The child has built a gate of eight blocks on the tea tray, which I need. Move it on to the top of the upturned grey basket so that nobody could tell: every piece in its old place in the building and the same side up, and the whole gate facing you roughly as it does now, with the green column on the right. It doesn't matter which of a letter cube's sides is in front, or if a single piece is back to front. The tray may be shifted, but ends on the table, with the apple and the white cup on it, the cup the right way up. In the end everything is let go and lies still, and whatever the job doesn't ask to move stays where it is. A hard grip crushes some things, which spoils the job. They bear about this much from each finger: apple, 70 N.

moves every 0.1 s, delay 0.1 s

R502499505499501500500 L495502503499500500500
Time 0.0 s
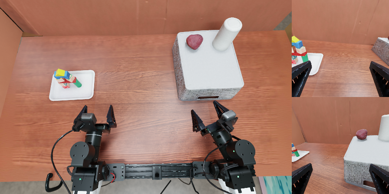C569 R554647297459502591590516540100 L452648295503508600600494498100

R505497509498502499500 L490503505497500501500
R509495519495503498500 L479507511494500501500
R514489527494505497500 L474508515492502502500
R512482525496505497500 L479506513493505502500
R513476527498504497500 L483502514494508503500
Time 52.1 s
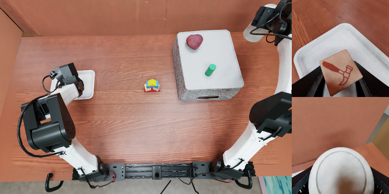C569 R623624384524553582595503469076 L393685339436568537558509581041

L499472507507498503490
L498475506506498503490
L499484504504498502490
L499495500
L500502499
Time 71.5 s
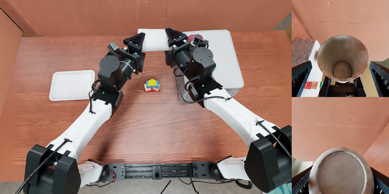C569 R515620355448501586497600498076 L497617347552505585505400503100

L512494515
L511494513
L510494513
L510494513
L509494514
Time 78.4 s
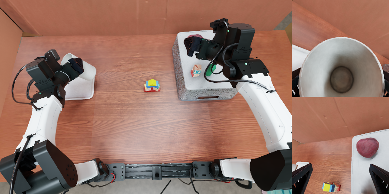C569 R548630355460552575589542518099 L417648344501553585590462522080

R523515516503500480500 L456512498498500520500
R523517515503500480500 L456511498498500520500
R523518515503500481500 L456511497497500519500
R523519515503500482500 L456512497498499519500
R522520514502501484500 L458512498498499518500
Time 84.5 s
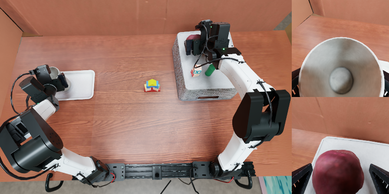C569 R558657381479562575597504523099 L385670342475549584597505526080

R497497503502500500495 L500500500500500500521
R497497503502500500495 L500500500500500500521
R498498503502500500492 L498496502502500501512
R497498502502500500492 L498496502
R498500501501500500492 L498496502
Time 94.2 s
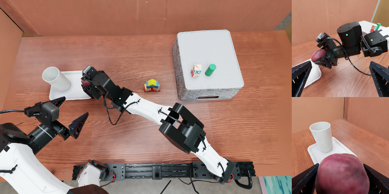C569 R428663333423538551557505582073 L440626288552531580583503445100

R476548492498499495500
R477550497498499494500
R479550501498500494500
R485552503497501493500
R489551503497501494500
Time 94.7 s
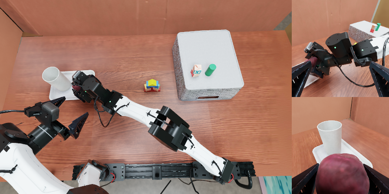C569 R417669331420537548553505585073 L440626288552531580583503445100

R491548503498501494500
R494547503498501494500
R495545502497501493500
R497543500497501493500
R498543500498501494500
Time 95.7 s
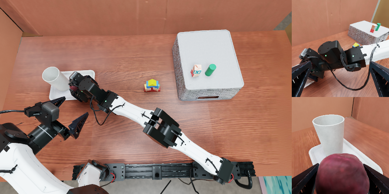C569 R411675334420536548553505585073 L440626288552531580583503445100

R503539498498501494500
R503538498498501494500
R503538498498501494500
R503539498497501493500
R503535498498501494500
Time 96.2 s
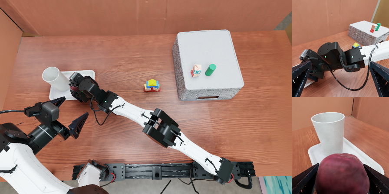C569 R411679333421538548553505585073 L440626288552531580583503445100

R503524499499501496500
R502509500
hold
hold
hold
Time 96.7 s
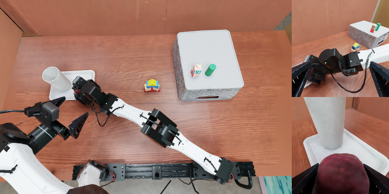C569 R412685333423541548554503584073 L440626288552531580583503445100

hold
hold
hold
R500497500
R500495500
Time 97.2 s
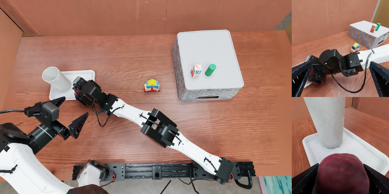C569 R412686333423542548554503584073 L440626288552531580583503445100

R500495500
R500496500
R499496501
R499498501
R499501501
R499504501
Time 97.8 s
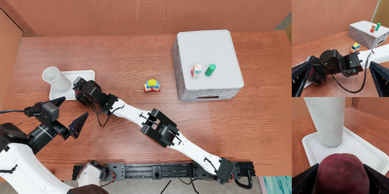C569 R412686333423542548554503584073 L440626288552532580583503445100

R500508500
R500512500
R501517499
R501520499
R502524499498500497500
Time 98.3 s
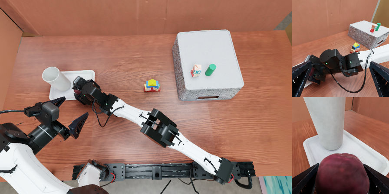C569 R412685333422539548554503584073 L440626288552532580583503445100

R502527499498500497500
R502530499498500497500
R502530499498500497500
R502530499498500497500
R502526499498500497500
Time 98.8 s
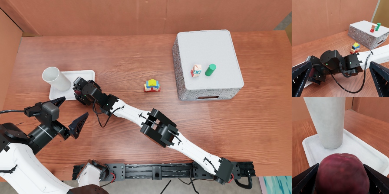C569 R412687333422539548554503584073 L440626288552532580583503445100

R502523499498500497500
R502523499498500497500
R502523499498500497500
R502522499
R500500500500500500500
hold
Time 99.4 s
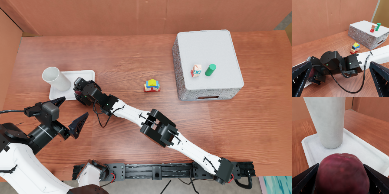C569 R412687333422539548554503584073 L440626288552532580583503445100

hold
hold
R500501500500500500521
R500501500500500500521
R500501500500500500512
hold
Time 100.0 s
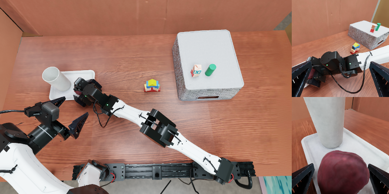C569 R412688333422539548554503584093 L440626288552532580583503445100

R500498500
hold
R503494498
R507491495
R515480490
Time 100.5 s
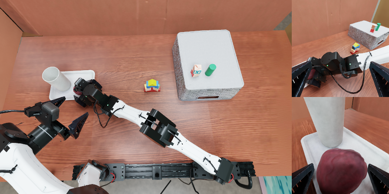C569 R413691333422539548554504584093 L440626288552532580583503445100

R521463486
R528456484501502501506
R530450485501504502506
R530445487502505504500
R532446491502509505500
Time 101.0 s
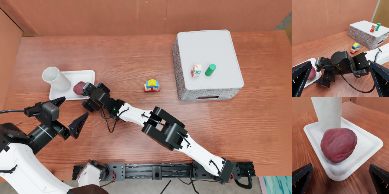C569 R426688326425545549556502583099 L440626288552532580583503445100

R536453494502512505500
R540462495500515505500
R529468498500512505500
R530469499500513505500
R534468499500515505500
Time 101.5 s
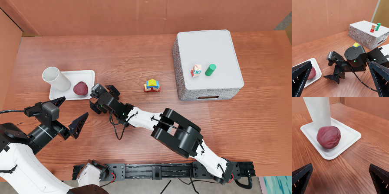C569 R440683324433546558566501575099 L440626288552532580583503445100

R541467498500517505500
R528465500501514506500
R529466500501514506500
R535470499501516506500
R543473497500518505500
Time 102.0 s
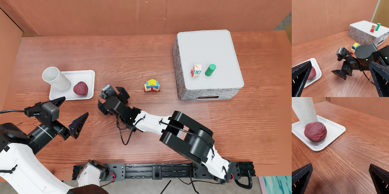C569 R454681322445548568578500563099 L440626288552532580583503445100

R531472500501514506500
R531473500501514506500
R537477498501515505500
R545479497500518504500
R533479499501514505500
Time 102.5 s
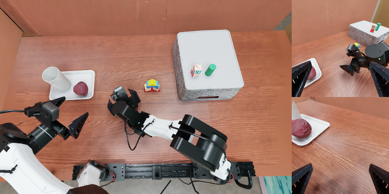C569 R469680320458550576587500549099 L440626288552532580583503445100

R533479500501515505500
R538483498500516505500
R546486497500518504500
R534483499501515505500
R534486500502515505500
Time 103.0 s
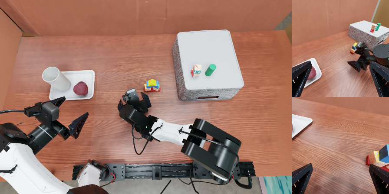C569 R483681318472552581594499534099 L440626288552532580583503445100

R539489499501516505500
R544492498501517504500
R535489500501515505500
R531488502502514505500
R528488503502513505500
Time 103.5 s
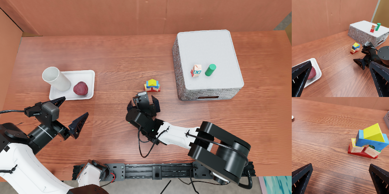C569 R495683316484553583598498520099 L440626288552532580583503445100

R527489502502512504500
R524489503502511504500
R521489503503509504500
R519488503503508504500
R515487503503507504500
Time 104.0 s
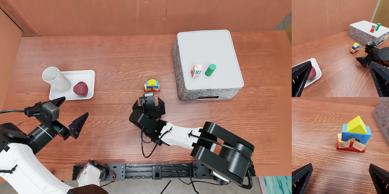C569 R502685315492554584599497512099 L440626288552532580583503445100

R513486503503507505500
R513486503503507505500
R515488502502507504500
R515488503502506503500
R512487503503505504500
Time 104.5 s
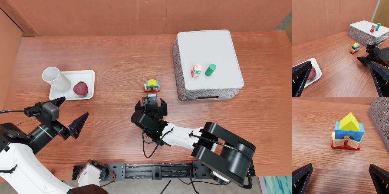C569 R505686314494554584600498508099 L440626288552532580583503445100

R510486503503505504500
R507486503503504504500
R506485504503504504500
R506485504503504504500
R506485504503504504500
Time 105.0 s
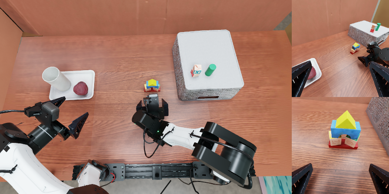C569 R506685315495553584600499507099 L440626288552532580583503445100

R505488503502503503500
R504494501
R503499500
R502501500
hold
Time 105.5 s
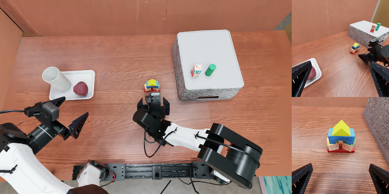C569 R507682315496552586600501504099 L440626288552532580583503445100

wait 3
R499502504501500500500
R499505508
R499511518502500500500
R499520525
R499527527499499496500
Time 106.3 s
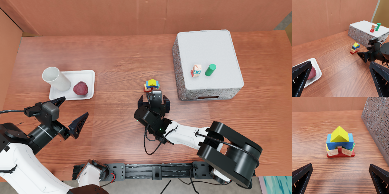C569 R509682320497548588600506500099 L440626288552532580583503445100

R494526526498497496500
R488518526499496498500
R486514526499496499500
R488514521499496499500
R488513518499496499500
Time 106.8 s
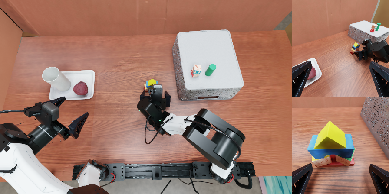C569 R510689330500549587600503499099 L440626288552532580583503445100

R488512516499496499500
R488511516500496499500
R489510515500496500500
R490512513499496499500
R491512509498496499500
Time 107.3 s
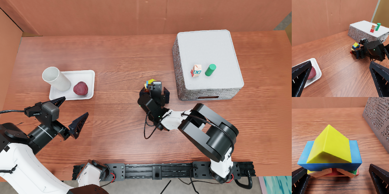C569 R509691334499548588600504499099 L440626288552532580583503445100

R491512506498496498500
R491512503498496498500
R491512503498496498500
R491512503498496498495
R491512503498496498495
R494511501498496498491
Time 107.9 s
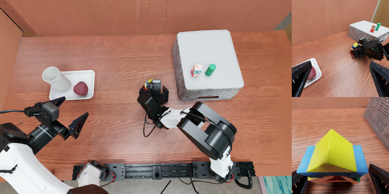C569 R508691336498548588600504500095 L440626288552532580583503445100

R497510499498497498491
R498500500500499500491
R499498501501500500491
R500498501501501500491
R500498501501501500495
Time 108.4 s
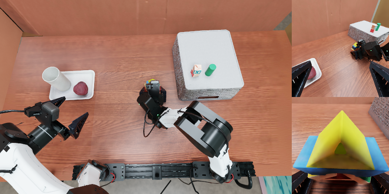C569 R507694336497550586600502503085 L440626288552532580583503445100

R500498501501501500495
R499494501501501501495
R498491502501501502506
R498486502
R498481502502501502500
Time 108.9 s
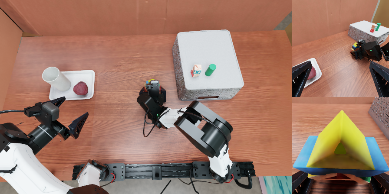C569 R507694336497550586600501503085 L440626288552532580583503445100

R498473502503501503500
R498465502503501503500
R498459503503501504500
R496454504504501504500
R495457505505501505500
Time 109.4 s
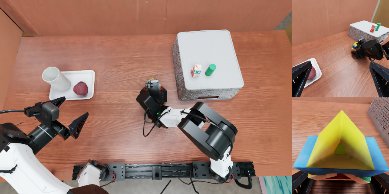C569 R508690335499553585600498503085 L440626288552532580583503445100

R496464504504501505500
R498472503504501504500
R497476503504501504500
R497476503504501504500
R497476503504501505500
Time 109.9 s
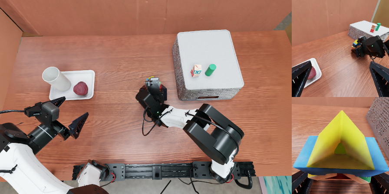C569 R508687335499553585600498503085 L440626288552532580583503445100

R497476504504501505500
R497478504504501504500
R498487502503501503500
R500496500
hold
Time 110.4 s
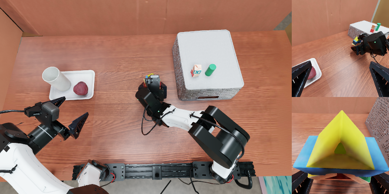C569 R507681336496550587600502503085 L440626288552532580583503445100

R502501499
R501502499
R501502499
R501502499
R500502499
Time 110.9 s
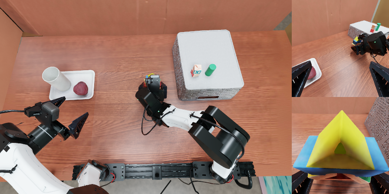C569 R507681336497549587600502502085 L440626288552532580583503445100

R500502499
R500502499
R500502499
R501502499
R501503499
R501503499
R501503499
R501503499
R501503499
R501503499
R501503499
R500498500
R499492501501499501500
R498483501
R498475501
R497468502
R495463504502499503500
R493461505503499503500
